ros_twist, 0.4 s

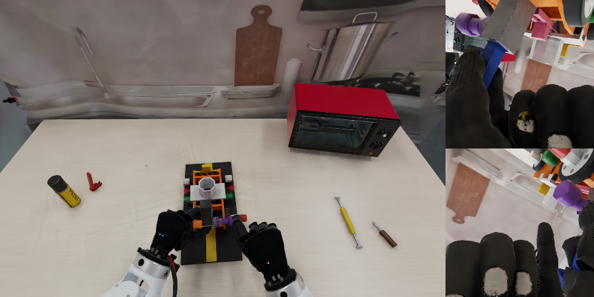R 357 -50 122, 57 56 -61, -71 -5 -71, 35, tips -11 -130 195, -3 -180 191, -4 -127 90, 6 -125 86, 10 -127 69. L 370 28 137, 27 -85 -46, 92 8 38, 10, tips -15 149 186, -14 161 176, -11 134 94, -1 132 79, 10 126 67. Camera 93 -15 699, 68 1 -73, 0 -100 -2

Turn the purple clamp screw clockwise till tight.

right_twist: {linear: {x: 0.047, y: 0.011, z: -0.036}, angular: {x: 0.00, y: 0.00, z: 0.01}}
right_gripper: {position: 0.038}
right_thumb: {thumb_x: -0.002, thumb_y: 0.001, thumb_z: 0.001}
right_index: {index_x: 0.000, index_y: 0.000, index_z: 0.000}
right_middle: {middle_x: 0.000, middle_y: 0.000, middle_z: 0.000}
right_ring: {ring_x: 0.000, ring_y: 0.000, ring_z: 0.000}
right_little: {little_x: 0.000, little_y: 0.000, little_z: 0.000}
left_twist: {linear: {x: 0.000, y: 0.000, z: 0.000}, angular: {x: 0.00, y: 0.00, z: 0.00}}
left_gripper: {position: 0.000}
left_thumb: {thumb_x: 0.000, thumb_y: 0.000, thumb_z: 0.000}
left_index: {index_x: 0.000, index_y: 0.000, index_z: 0.000}
left_middle: {middle_x: 0.000, middle_y: 0.000, middle_z: 0.000}
left_ring: {ring_x: 0.000, ring_y: 0.000, ring_z: 0.000}
left_little: {little_x: 0.000, little_y: 0.000, little_z: 0.000}
